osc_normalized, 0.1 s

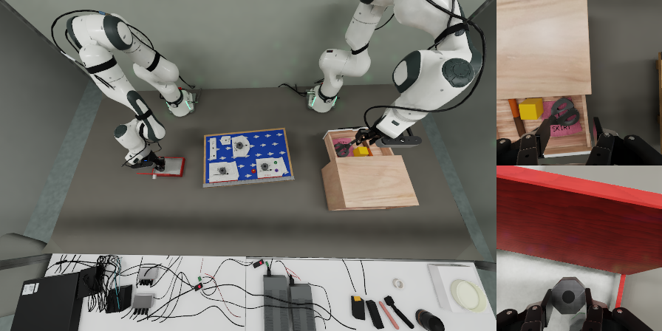R 488 -579 53, 19 4 -98, 16 -99 -1, 39. L 502 504 396, 0 0 -100, 0 -100 0, 53. Camera 833 38 1054, -33 -4 -94, 0 100 -4

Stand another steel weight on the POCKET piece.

[-0.030, 0.095, 0.138, 0.000, 0.001, 0.055, 1.00, 0.000, 0.000, 0.000, 0.000, 0.000, 0.000, -0.17]
